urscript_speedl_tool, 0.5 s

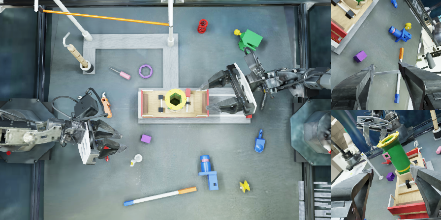R 97 708 93, -97 -4 -24, -23 48 85, 57. L -131 707 -26, 83 55 -9, 37 -66 -65, 35. Camera 857, -2 100 8, 100 2 0

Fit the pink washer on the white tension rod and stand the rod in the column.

speedl(in_tool([0.000, 0.001, 0.001, 0.00, 0.00, 0.00]), a=5) # right
rq_move(1) # right
speedl(in_tool([-0.055, 0.052, -0.034, -0.26, 0.32, 1.22]), a=5) # left
rq_move(102) # left
